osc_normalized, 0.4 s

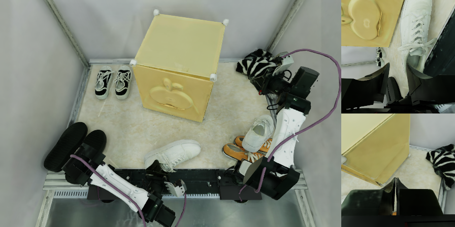R 332 -337 330, 86 43 -27, 40 -90 -16, 0. L 26 60 146, 85 -36 -38, -47 -23 -85, 38. Camera -172 -5 945, 49 2 -87, 0 -100 -2

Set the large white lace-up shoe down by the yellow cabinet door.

[0.000, 0.000, 0.000, 0.000, 0.000, 0.000, 1.00, -0.023, -0.005, -0.052, 0.037, -0.011, -0.006, 0.11]
